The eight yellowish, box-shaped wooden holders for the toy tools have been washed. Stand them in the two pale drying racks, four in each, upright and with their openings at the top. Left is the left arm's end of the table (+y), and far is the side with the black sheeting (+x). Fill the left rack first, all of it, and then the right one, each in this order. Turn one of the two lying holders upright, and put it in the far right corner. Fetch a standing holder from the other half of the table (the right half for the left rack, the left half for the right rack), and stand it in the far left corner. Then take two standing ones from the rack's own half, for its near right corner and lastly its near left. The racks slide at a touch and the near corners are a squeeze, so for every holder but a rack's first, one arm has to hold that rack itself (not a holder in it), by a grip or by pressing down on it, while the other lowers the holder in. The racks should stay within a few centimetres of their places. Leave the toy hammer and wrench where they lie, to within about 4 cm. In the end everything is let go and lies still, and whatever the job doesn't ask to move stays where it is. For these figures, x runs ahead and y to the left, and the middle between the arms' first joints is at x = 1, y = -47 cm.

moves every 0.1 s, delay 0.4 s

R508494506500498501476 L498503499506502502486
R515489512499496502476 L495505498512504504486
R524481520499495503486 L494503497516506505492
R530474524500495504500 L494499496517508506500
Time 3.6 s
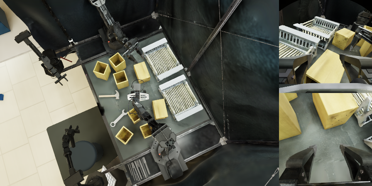C576 R499840343508572569599489500054 L501816392568524430567520572054

R530471526502495505500 L494499498517508507500
R527469527503495506500 L497498500518508507500
R527469528504495507500 L498499502518508507500
R528470528504496507500 L499499504518509506500
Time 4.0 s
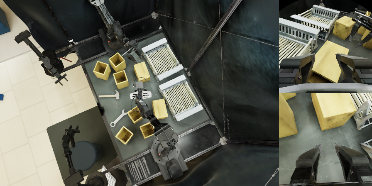C576 R504839346504575567599488508031 L499820392562539432570513570041

R530470528505496507500 L500499505518510506500
R530470528505496507500 L500499506517510508500
R532472528506497508500 L501499506516509508500
R531473528506497508500 L502500507516509508500
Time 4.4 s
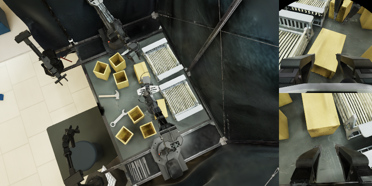C576 R515833353496575566598490517031 L496822392549560437577505564041

R533477528507497508500 L503500507517511508500
R534483527506497508500 L503501508517511508500
R535488526506497509500 L505502508516510507500
R536490526506497509500 L505503507515510507500
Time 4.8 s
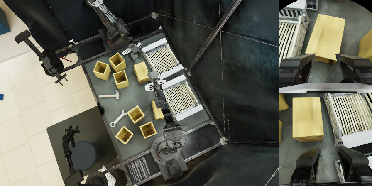C576 R526827361488573567596492526031 L495824395535577447584499554041

R535492525507496509500 L505503506512509506500
R533494523507496508500 L505501504509507504500
R524494518506498506500 L505499502505504502500
R520494515505498505500 L505496499
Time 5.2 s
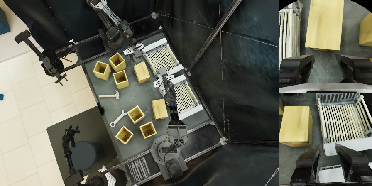C576 R538824368478568570594495534031 L495827398519590461591498541041

R517494514505497504500 L505494498
R516494512505497504500 L504495498
R517494511505499504500 L504494498
R512493509504500503500 L504494498
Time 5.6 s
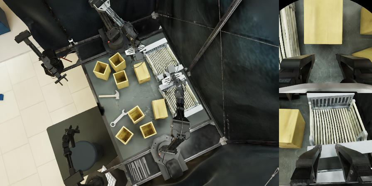C576 R548825374471563572592498539031 L495829400511595471594500534041

R509493508503499502500 L503495499
R508492508503499502500 L502496499
R509492508504499502500 L501497499
R511493508504500502500 L500498499
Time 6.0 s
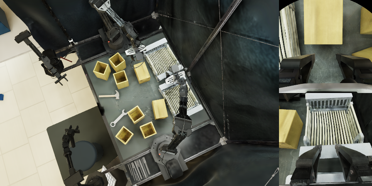C576 R553826376466560572590500543031 L495828400511595471594500533041

R512493508504500502500
R509493507503500502500
R506491505503500501500
R503491505
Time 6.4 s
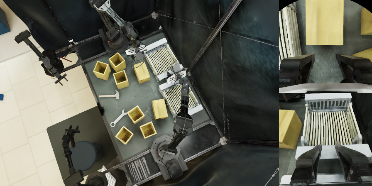C576 R555827378463559572589500545031 L496828400511595470594499533041

R502490504
R502490504
R502491504
R503492504
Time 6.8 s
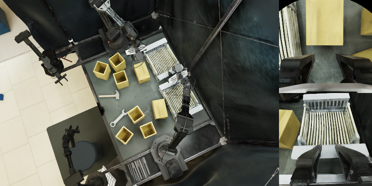C576 R557827378462557573589501545031 L496827400512595470594499533041

R502494502
R501497501
R500498500
R500497500
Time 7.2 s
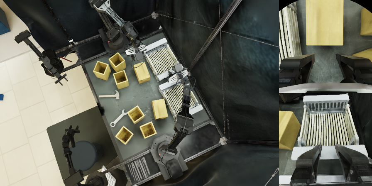C576 R557826379462556573589501545031 L496827400512595470594499533041

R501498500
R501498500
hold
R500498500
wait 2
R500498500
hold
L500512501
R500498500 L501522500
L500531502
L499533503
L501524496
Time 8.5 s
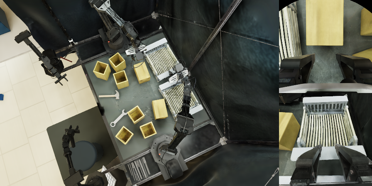C576 R557825379462556574589501545031 L496827400512595470594499534041

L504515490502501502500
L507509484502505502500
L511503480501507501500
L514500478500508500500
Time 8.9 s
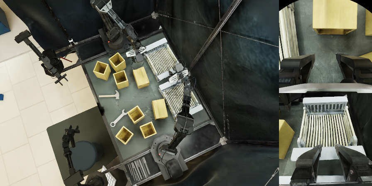C576 R557825379462556574589500545031 L497835399513594469594498533041

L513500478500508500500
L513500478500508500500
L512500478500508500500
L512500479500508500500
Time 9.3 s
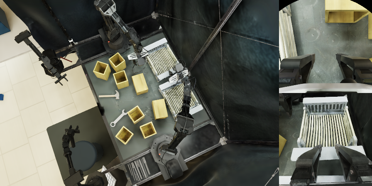C576 R557825379462556574589500545031 L500838393509595470596499528041

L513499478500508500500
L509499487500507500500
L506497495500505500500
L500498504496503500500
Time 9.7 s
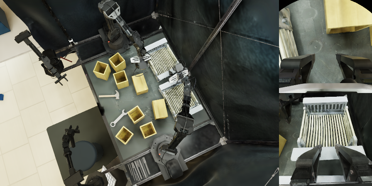C576 R557825379462556574589500545031 L504839387507595469598499520041

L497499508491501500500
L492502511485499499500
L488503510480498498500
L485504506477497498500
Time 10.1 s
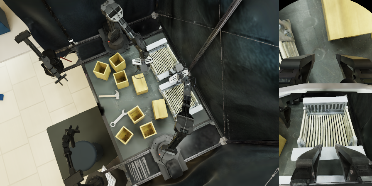C576 R557825379462556574589500545031 L507838383505595468599499512041

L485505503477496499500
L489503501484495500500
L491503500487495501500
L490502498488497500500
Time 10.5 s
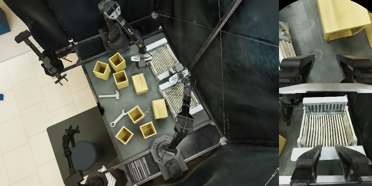C576 R557825379462556574589500545031 L504839386506587451600498509041

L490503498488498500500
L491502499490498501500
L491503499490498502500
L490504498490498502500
